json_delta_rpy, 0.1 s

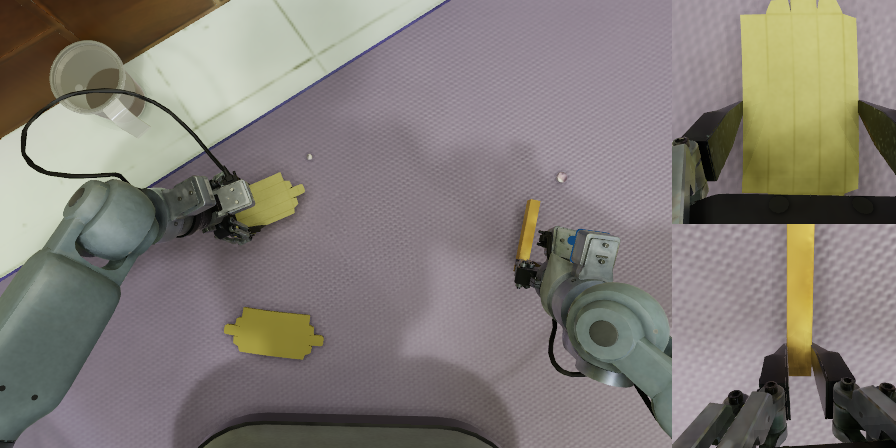R 303 -293 50, 20 -2 -98, -16 -99 -1, 17. L 404 171 37, 15 -39 -91, -93 -37 1, 77. Camera 321 -1 860, 6 3 -100, 0 -100 -3

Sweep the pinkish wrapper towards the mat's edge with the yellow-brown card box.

{"right": {"position": {"x": 14.3, "y": -23.4, "z": -0.3}, "rotation": {"roll": 0.0, "pitch": 0.0, "yaw": -1.4}, "grip": 0.14}, "left": {"position": {"x": 26.0, "y": 7.3, "z": -0.7}, "rotation": {"roll": 0.1, "pitch": -0.1, "yaw": 2.8}, "grip": 0.71}}
